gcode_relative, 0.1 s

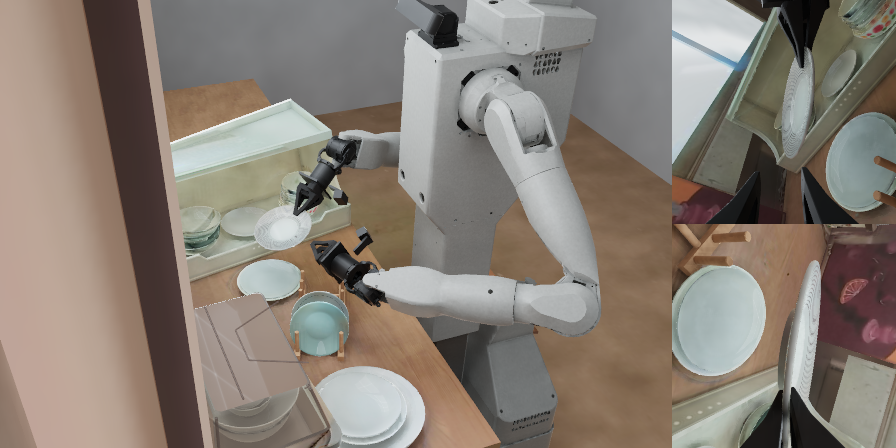R 418 -105 196, 72 39 -57, 49 28 82, 4. L 422 76 205, 31 -95 -5, -48 -11 -87, 27. Camera 887 1500 1299, -28 -78 -56, -94 34 0

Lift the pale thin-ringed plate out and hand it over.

T1 G91 G1 X0.5 Y-18.4 Z-8.1 A0.0 B0.3 C-4.9 S0.0
T2 G91 G1 X-3.7 Y8.7 Z-4.1 A-0.4 B4.9 C3.8 S26.0
